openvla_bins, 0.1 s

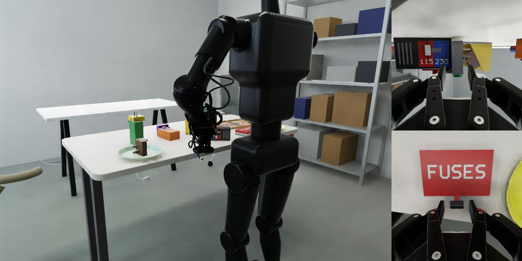R 323 -13 1463, -10 94 32, 70 -17 69, 46. L 46 7 1299, 5 0 100, -100 -1 5, 38. Camera 369, 0 -97 -23

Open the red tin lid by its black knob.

128 128 128 128 128 128 120 128 128 128 128 128 128 110
